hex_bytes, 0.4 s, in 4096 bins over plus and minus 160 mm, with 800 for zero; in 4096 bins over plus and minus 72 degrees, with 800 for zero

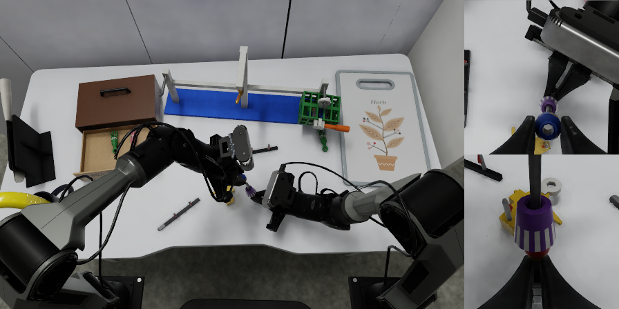R 28 806 231, -77 56 30, 36 0 93, 5. L -15 686 244, 53 85 -2, 13 -10 -99, 20. Camera 844, -4 92 40, 100 4 0

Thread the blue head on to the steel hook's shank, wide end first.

800800800800800800FFF8027FE7F8800800800FFF
